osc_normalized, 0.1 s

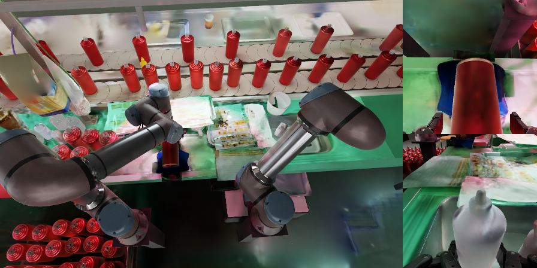R 392 -525 9, -6 78 -62, 100 7 0, 53. L 350 126 137, -24 -1 -97, -1 100 -1, 88. Camera -171 -8 1072, 52 -2 -86, -6 -100 -1

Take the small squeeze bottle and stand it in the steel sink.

[0.003, 0.000, -0.034, 0.000, 0.000, 0.000, 0.70, 0.000, 0.000, -0.032, 0.000, 0.000, 0.000, -1.00]
